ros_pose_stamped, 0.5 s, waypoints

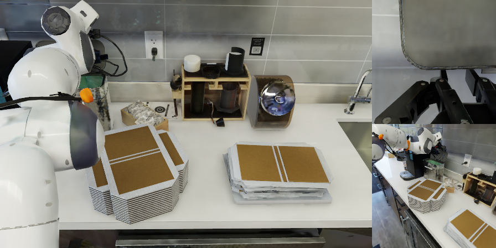R 943 161 329, 87 12 -48, -12 99 1, 31. Camera -106 -212 777, 79 1 -62, 3 -100 2
pose: {position: {x: 0.9434, y: 0.1607, z: 0.3289}, orientation: {x: -0.050, y: 0.859, z: 0.038, w: 0.508}}
gripper: {position: 0.0308}

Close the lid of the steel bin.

pose: {position: {x: 0.8708, y: 0.1562, z: 0.3215}, orientation: {x: -0.052, y: 0.864, z: 0.032, w: 0.500}}
gripper: {position: 0.0299}
